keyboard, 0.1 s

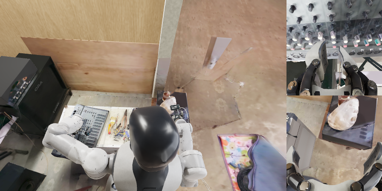R 283 1171 638, -11 58 81, 99 -1 14, 126. L -532 1329 533, -26 96 7, -25 0 -97, 20. Camera 1410, 2 82 57, 100 -3 0

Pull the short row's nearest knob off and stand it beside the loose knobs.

L> f7 x1
